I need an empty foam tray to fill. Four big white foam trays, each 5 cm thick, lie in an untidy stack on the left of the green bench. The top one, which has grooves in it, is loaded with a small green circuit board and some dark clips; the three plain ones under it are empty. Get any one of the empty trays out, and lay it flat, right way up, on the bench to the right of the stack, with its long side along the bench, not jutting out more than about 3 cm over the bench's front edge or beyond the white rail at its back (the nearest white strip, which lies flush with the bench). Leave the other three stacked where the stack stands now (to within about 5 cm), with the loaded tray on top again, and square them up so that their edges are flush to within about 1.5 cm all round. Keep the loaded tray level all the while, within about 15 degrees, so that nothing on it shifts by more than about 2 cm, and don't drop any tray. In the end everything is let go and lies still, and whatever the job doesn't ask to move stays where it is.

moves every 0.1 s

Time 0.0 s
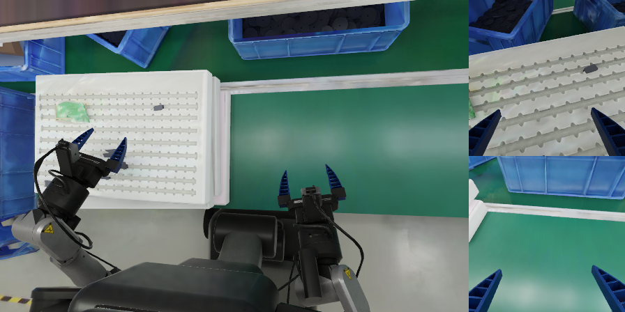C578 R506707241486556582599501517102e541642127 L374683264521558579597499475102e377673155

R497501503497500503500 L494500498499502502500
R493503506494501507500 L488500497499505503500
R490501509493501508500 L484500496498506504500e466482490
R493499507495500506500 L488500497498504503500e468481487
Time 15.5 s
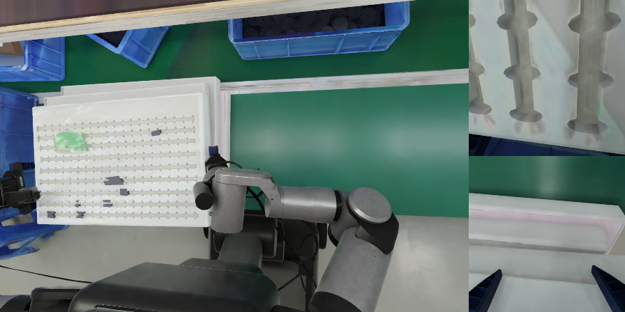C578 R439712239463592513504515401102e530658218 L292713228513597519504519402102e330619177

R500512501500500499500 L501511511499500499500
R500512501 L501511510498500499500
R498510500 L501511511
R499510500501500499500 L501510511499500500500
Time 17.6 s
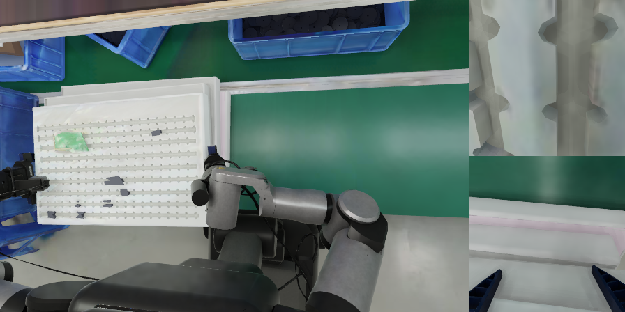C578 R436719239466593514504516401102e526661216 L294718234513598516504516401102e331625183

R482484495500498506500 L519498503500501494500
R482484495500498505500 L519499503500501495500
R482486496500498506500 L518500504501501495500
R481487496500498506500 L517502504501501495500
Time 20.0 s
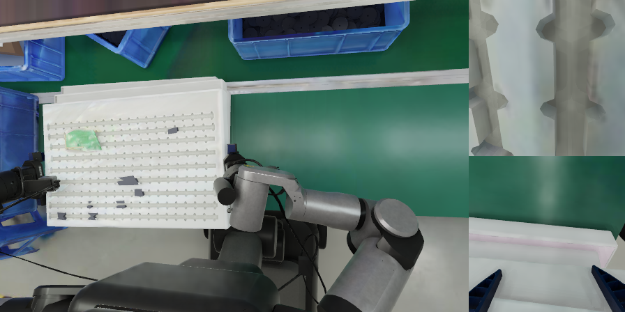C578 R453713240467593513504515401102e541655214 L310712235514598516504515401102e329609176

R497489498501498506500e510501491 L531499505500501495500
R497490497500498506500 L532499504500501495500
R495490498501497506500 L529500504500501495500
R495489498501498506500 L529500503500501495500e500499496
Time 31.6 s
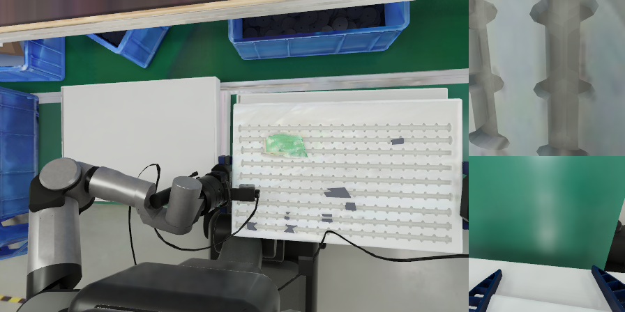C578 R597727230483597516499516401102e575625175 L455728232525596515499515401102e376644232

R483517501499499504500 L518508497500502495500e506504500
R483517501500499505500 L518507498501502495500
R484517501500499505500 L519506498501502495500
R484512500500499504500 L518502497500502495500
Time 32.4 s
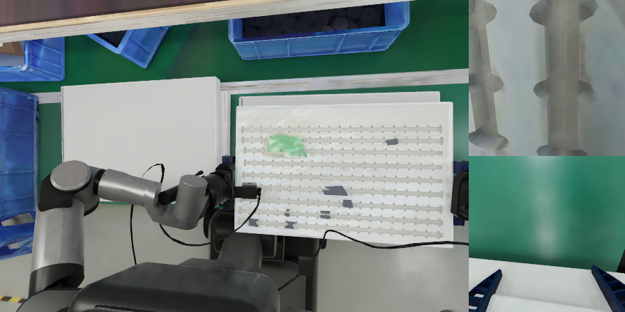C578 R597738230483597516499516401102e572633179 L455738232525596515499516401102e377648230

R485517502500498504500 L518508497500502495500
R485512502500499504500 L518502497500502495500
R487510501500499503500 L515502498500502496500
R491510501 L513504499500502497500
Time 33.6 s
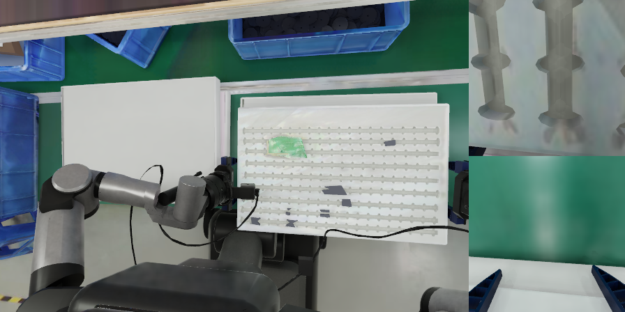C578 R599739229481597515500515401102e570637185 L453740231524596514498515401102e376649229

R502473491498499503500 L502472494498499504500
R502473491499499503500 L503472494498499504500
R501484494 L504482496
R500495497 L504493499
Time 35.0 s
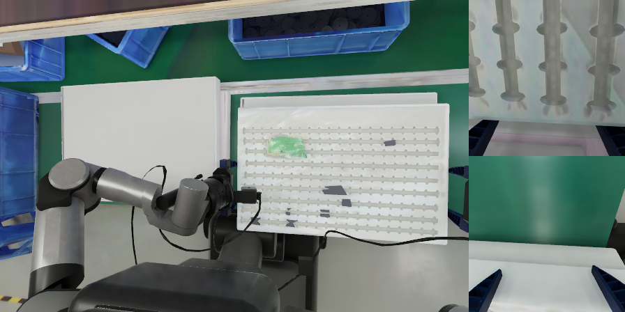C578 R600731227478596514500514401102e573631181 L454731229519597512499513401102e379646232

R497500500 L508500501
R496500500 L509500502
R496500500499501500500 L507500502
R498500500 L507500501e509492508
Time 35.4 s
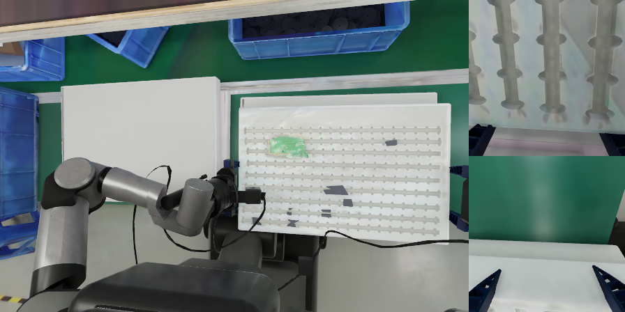C578 R599731227478597514499514401102e573630180 L456731229519598512499512401102e382647233

R496500499500499501500 L507499501e508490509
R493502498 L508498501500502498500
R491502499500499503500 L509497500500501497500
R489502499500499504500 L510497500501501496500
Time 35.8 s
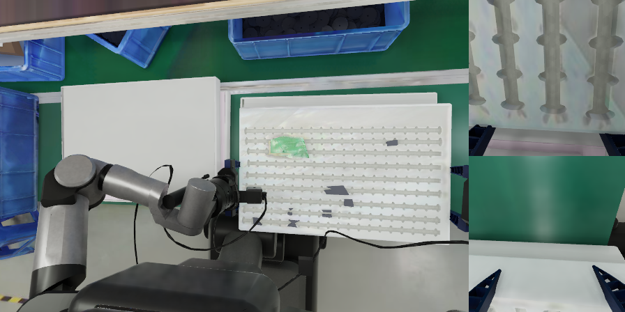C578 R599731227478597514499514401102e573630180 L457731229518598512499512401102e384644235

R488502499499499504500 L512496500501501496500
R486502499499499504500 L513496500500502496500e505494505
R484503499499499504500 L514495499500502496500e506493506
R482503499499499505500 L516494499501502495500
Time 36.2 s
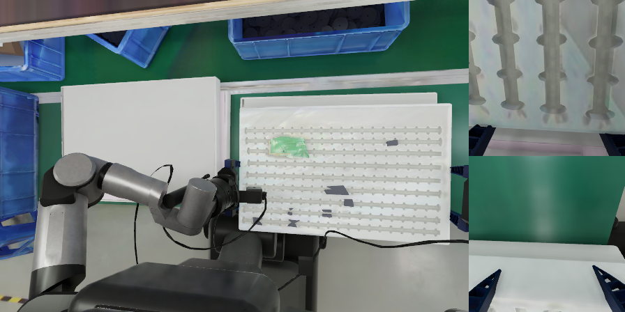C578 R599731227478597514499514401102e573630180 L457731229518598512499512401102e384643236

R481503500500498505500 L518494499501502494500
R481503499500498505500 L518494498500502494500
R481500499500499505500 L518490499500502495500
R481496499499499505500 L517487499500502495500
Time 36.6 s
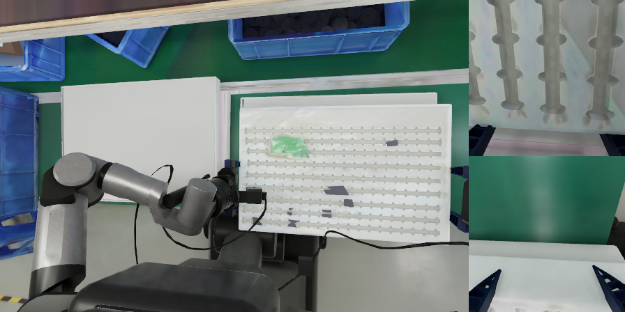C578 R599731227478597514499514401102e574630179 L456731229518598512499512401102e384642236

R481497500499498506500 L518488499501502494500
R482499502500498506500 L518490500501502494500
R481501501500499506500 L517492501501502494500e504496503
R481502500500499505500 L517492500501502495500
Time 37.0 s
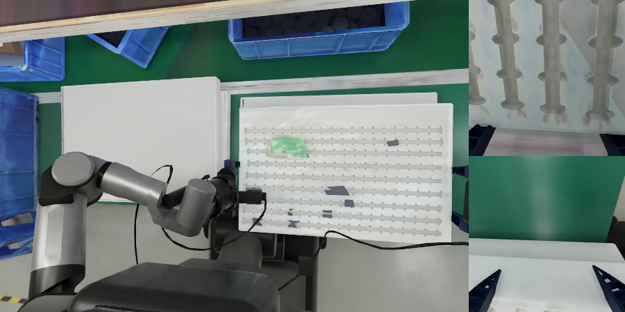C578 R599730227478597514499514401102e574629179 L457730229518598512499512401102e385641236

R481503500500499505500 L517492499501502495500
R481502500500498505500 L518492499500502495500
R481502500500498506500 L518493499500502494500
R482502501500498505500 L518493500501502494500
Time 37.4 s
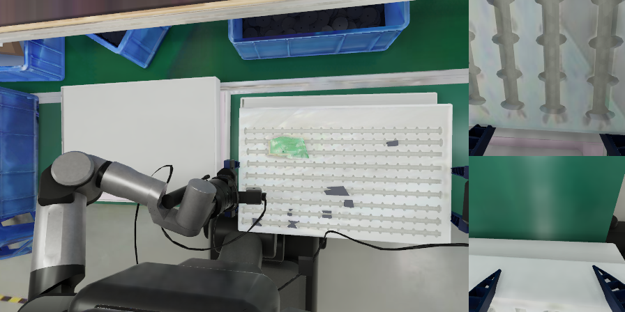C578 R599730227478597514499514401102e574629179 L457730228518598512499512401102e385641237

R482502501500499505500 L518493500501502494500
R481502501499499505500 L517493500501502495500
R481501500499498506500 L517493499501502495500
R481501500499498506500 L518493500501502494500
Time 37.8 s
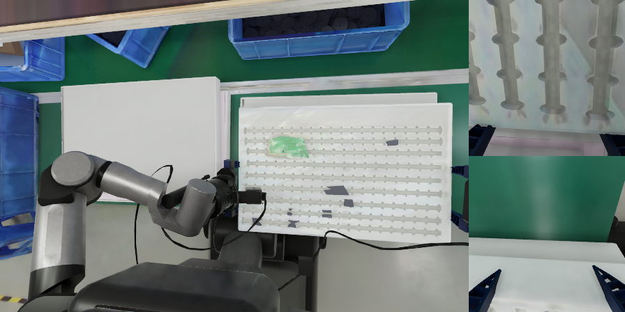C578 R599729227478597514499514401102e574628179 L456730229518598512499512401102e385640237

R481488499500499505500 L516479500500502494500
R479474498499499505500 L514465500500502495500
R480466500500499505500 L514457502501502495500
R480465500500499505500 L514458501502502494500
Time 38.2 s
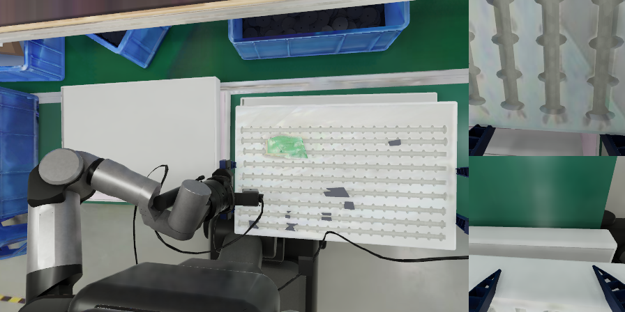C578 R598719227478597514499514401102e576621175 L455720229518598512499512401102e383635239

R476477502500499505500 L510469503501502494500
R473488504500499505500 L507480506501502494500e494479506
R471493505500499505500 L505485507501502495500e494479505
R471492506500499505500 L504486506501502495500
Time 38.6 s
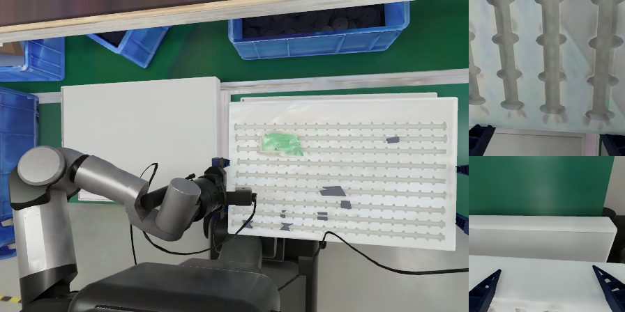C578 R594714229478597514499514401102e577614172 L452714231518598512499512401102e380628241

R472492505499499505500 L505487506501502495500
R471495504499499505500 L505490505501502495500
R471498505500499505500 L504491506501502494500
R469500505500499505500 L503493506500502494500
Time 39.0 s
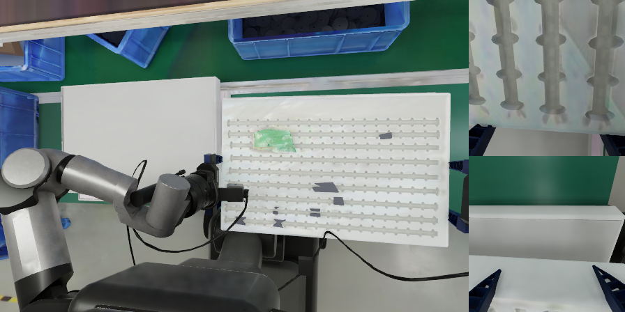C578 R589712231478597514498514401102e577611172 L447712233518598512498513401102e375625240

R469500505499499505500 L503494505500502494500e488491497
R469499505499499505500 L503495504500501495500
R471499504500499506500 L505494504500502495500
R471499504500499506500e500505498 L505494504500502494500
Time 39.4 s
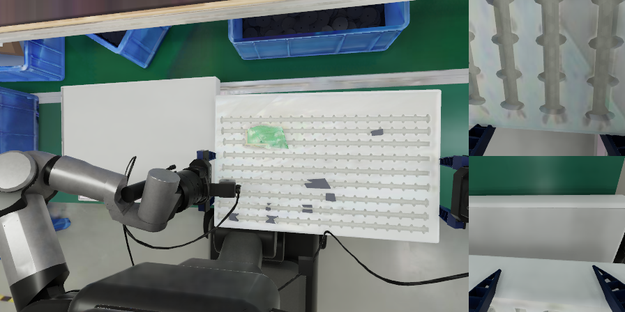C578 R584712233478597514498514401102e577610172 L442713236518598512498512401102e370622238

R470499505500499505500 L504494505501502494500
R468499506500499505500 L502494505501502495500
R469499505500499505500 L502494505500502495500
R469499504499499505500 L503494504500502495500
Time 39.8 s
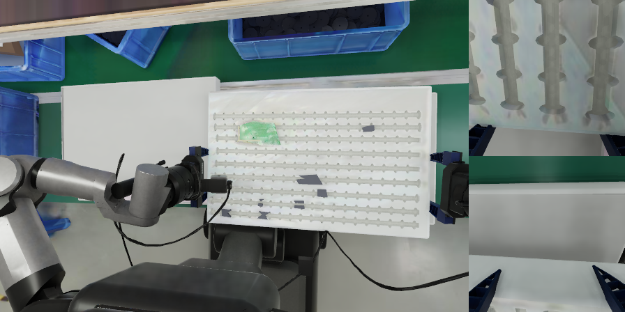C578 R579712236477596514498514401102e577610172 L436712238518598512498513401102e364619236

R472499504499499505500 L505495503500502494500
R471499505500499505500 L505495504501502494500
R470500504500499505500 L504495504500502495500
R469499505499499505500 L503494504500502495500
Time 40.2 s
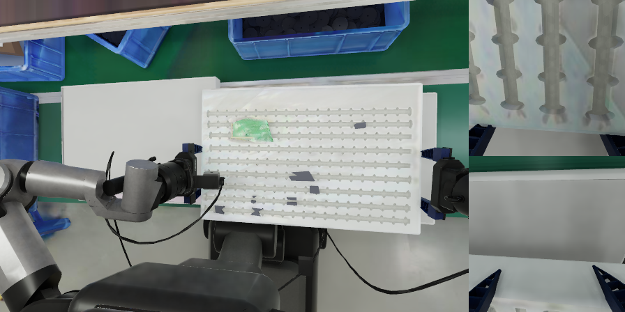C578 R574712238477596514498514401102e577610173 L432713240518598512498512401102e360617233

R469498506499499505500 L504494505500502494500e489499492
R469498506500499505500 L503494506501502494500e489500491
R472499504500499505500 L506494504501502494500
R472498505500499505500 L507494504501502495500
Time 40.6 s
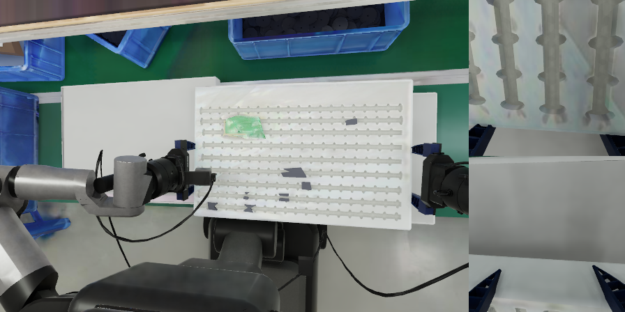C578 R569712240476596514498514401102e577610175 L427713242518598512499512401102e355616230

R471498505500499505500 L506494505501502495500
R469498505500499505500 L504495506501502495500
R469498505500499505500 L503495505500502494500
R468498505499499505500 L504495505500502494500
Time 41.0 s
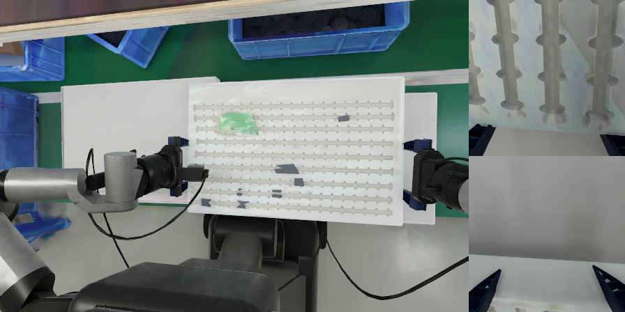C578 R564712243475596514498514401102e577611176 L422712245518598512498512401102e352614227

R470498505500499505500 L506495504500502495500
R470498505500499505500 L506495504501502495500
R470498505500499505500 L505495505501502494500
R468498506500499505500 L503495506501502494500
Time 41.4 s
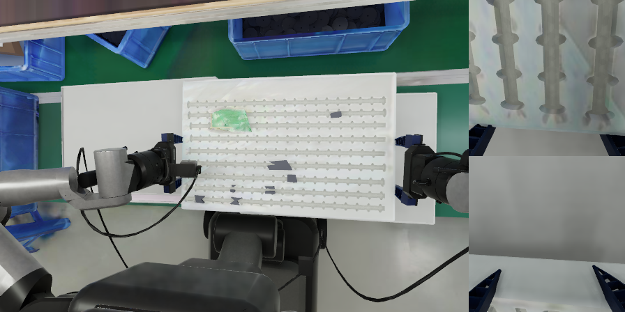C578 R559712245475596514499514401102e577612178 L417712247518598512499512401102e349612225

R467498505500499505500 L504496505500502495500
R467498505500499506500 L504496505501502495500
R469498505500499506500 L506495505501502495500
R469498502500499505500 L505495502501502495500
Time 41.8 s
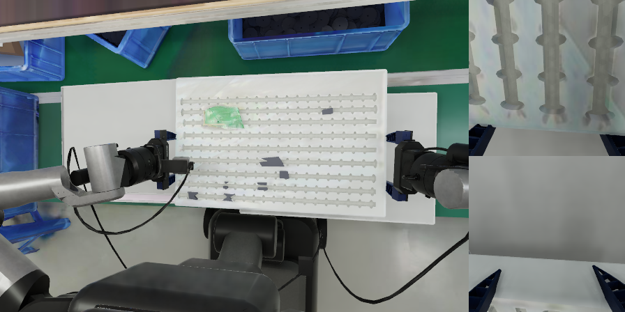C578 R554712247474596514499514401102e577613180 L412713249518598512499512401102e346610222

R468498499500500504500 L504495500501502495500e492500490
R466497498500500504500 L503495499500502494500e492500489
R467497499500499504500 L504495499500502494500
R467496501501499504500e499508501 L504495500501501495500
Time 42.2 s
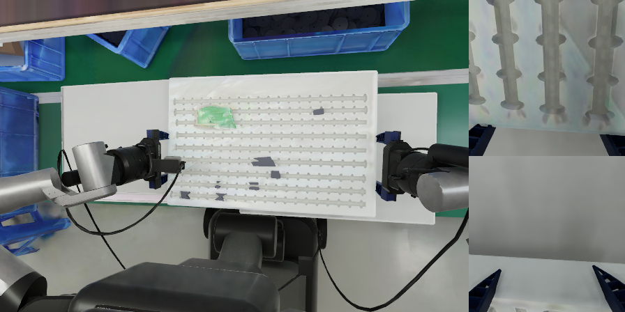C578 R548713247476596513498513401102e577613180 L406712250518598512498512401102e343609218

R467496500501499504500 L504495499501501495500
R471497499500499505500 L509496499501502495500
R472497499500499505500 L509496499500502494500
R469497499500499504500 L507496499501502494500
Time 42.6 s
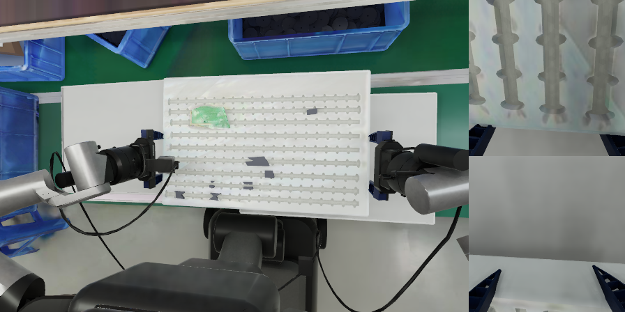C578 R544712247477596513498513401102e577614181 L401712250518598512498512401102e341608215

R466497499500499504500 L503496499501501495500
R465497498500499504500 L503496499501501495500
R466497498500499505500 L504496500501502495500
R465497498500499505500 L503496500501502495500
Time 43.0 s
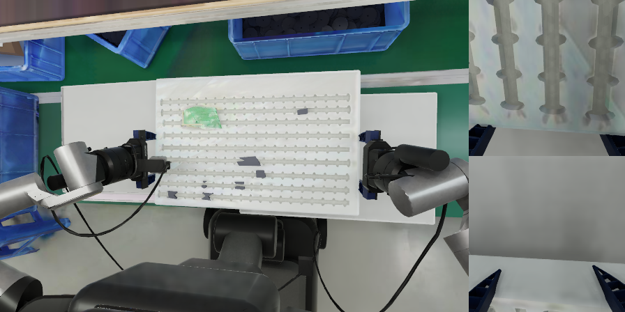C578 R538712248478597513499513401102e577615182 L396712250518598512499512401102e339606211

R471497498500499505500 L509496500501502495500
R470496498501499505500 L508496500501502495500
R468497498501499505500 L506496501501502495500
R464496499500499505500 L503497500501501495500
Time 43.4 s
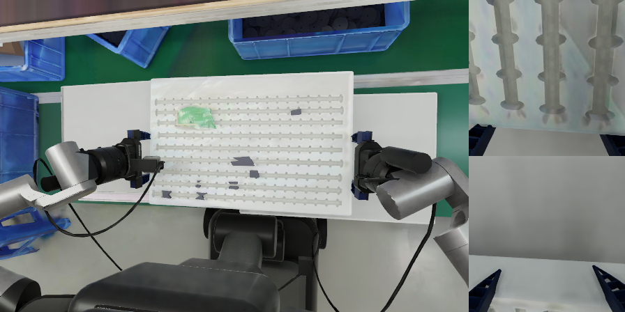C578 R534713247479597513498513401102e577617183 L391712250518598512498512401102e337604209

R465496499500499504500 L503497499501501495500
R464496499501499505500 L503496500501501495500
R464496498501499505500 L503496501501501495500
R470495499500499505500 L508497500501501495500
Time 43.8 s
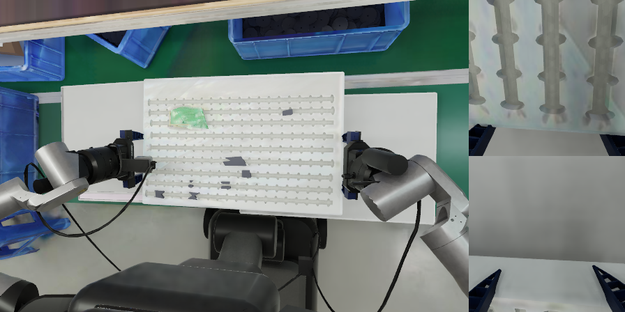C578 R528713247480597513498513401102e576620185 L386712250518598512498513401102e336603205

R469495499500498506500 L508498500500501495500
R467496498501499505500 L506497501501501495500
R464496498501499505500 L503497501501501495500
R463495498500498505500 L502497500501501495500
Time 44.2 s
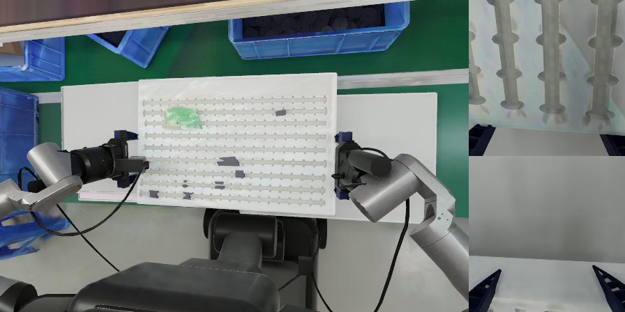C578 R523713247481597513498513401102e575623186 L381712250518598512498512401102e335602203

R463495499501498505500 L502497500501501496500
R463495499501498505500 L502498501501501496500
R469495498500498506500 L508498501501501495500
R469495499501498506500 L507498501501501495500
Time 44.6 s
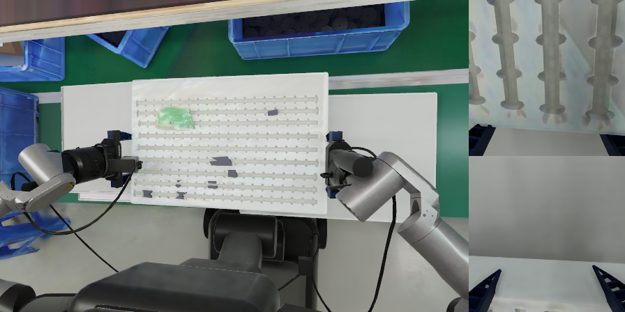C578 R518713247482597513498513401102e573627189 L376712250519598512499512401102e334600201

R466495498501498505500 L505497501501501496500
R463495498501498505500 L502498501501501496500
R463494498500498505500 L502498500500501496500
R462494498500498506500 L501499500500500496500
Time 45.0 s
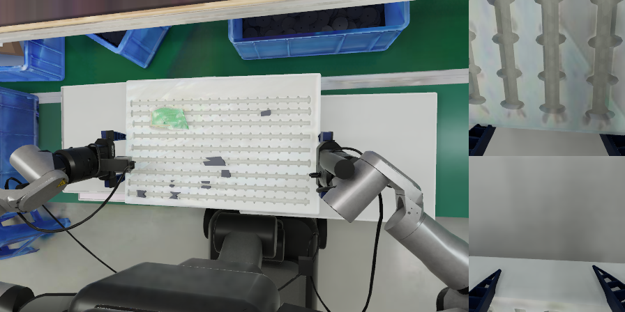C578 R513713247483598513498513401102e572630192 L370712249519598511498512401102e334600199

R462494498501498506500 L501498501501500496500e498502494
R469495498501498506500 L507498501501501496500
R469495498501498506500 L508498501501501496500
R466495498501498505500 L505499501500501496500
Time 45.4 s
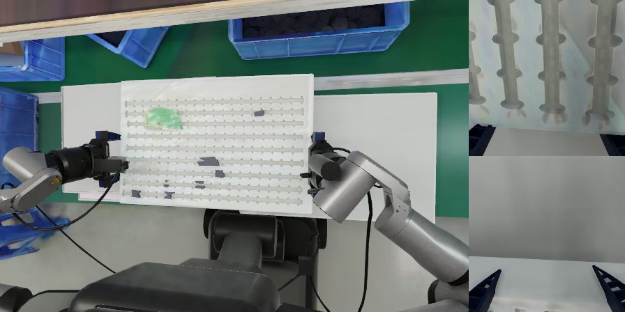C578 R508713247484598513498513401102e570634194 L366712249519598512498512401102e333600196

R462494498501497505500 L501499501500500496500
R462494499501497505500 L501499501501500496500
R463494499501497505500 L501499501501500496500
R463494498501497506500 L502499501500500497500
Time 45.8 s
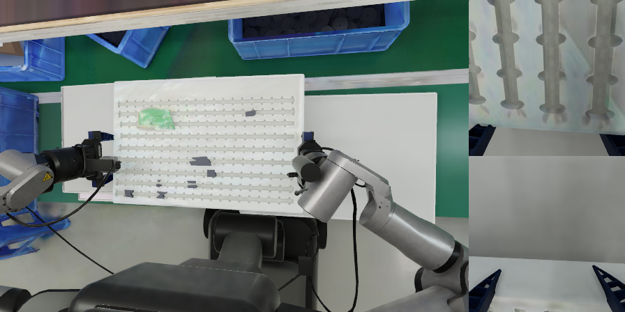C578 R502713247486598513499513401102e566638198 L360712249519598512499512401102e333599195

R463494497501497506500 L502499501500501497500
R463494497500497505500 L502499500500501496500
R462493497500497505500 L501499500500500496500
R462494498501497505500e483517509 L501499501500500496500
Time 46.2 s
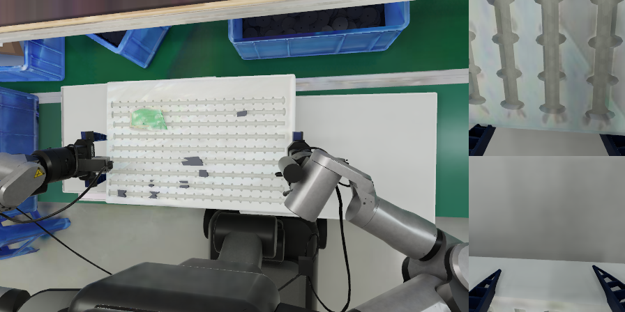C578 R496713247487598513499513401102e562642202 L354712249519598511499512401102e332598194

R463495497501498505500e483517508 L502499501500501496500
R463494497501498506500 L503499501500501496500
R464494498501497506500 L503500501500500497500
R464494499501497506500 L504500502
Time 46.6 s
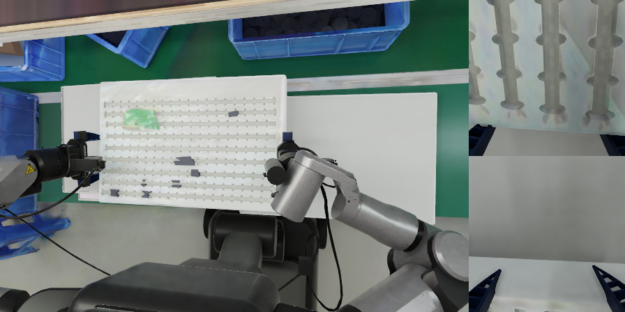C578 R490713247487598513499513401102e557646205 L348712249518598512499512401102e332598193

R464494500500497506500 L504500502500500497500
R464494499500497506500 L504500502500500497500
R464495499501497505500 L504500503500501497500
R464495498500497505500 L504500503500501497500
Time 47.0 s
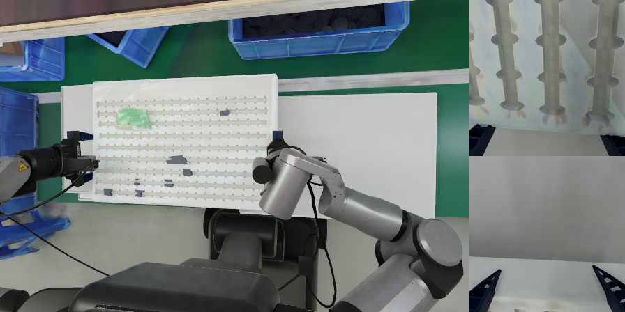C578 R484712248487598513499513401102e553649209 L341713250516598512499513401102e332599193

R470495498500497506500 L510500503499501496500
R471495498500498506500 L511500503500501496500
R469495498500498506500 L508501503500501497500
R465495498500497506500 L505501503500501497500
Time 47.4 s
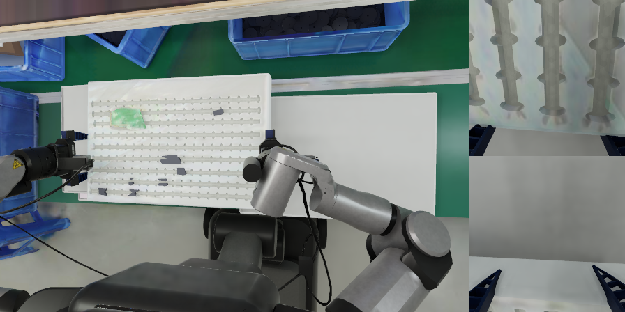C578 R479712249486598513499513401102e549650212 L337712250515598512499512401102e332599193

R465495499501497505500e485501514 L505501504500501497500
R465494498501498505500e485500515 L505501504500501497500
R466494499500497505500 L506501504499501496500
R471494499500497506500 L511502503499501496500
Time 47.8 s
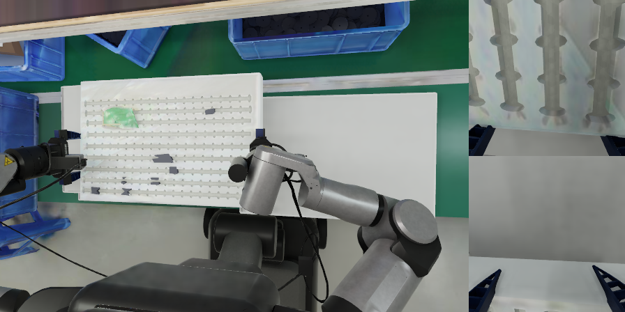C578 R474712250487598513499513401102e545651216 L331712251513598512499512401102e332599193

R472494498500497505500 L512503503499501496500
R469495498501497505500 L509503503500501496500
R465494498501497505500 L506502504500501497500
R465494498500497505500e484498513 L506503504499501497500
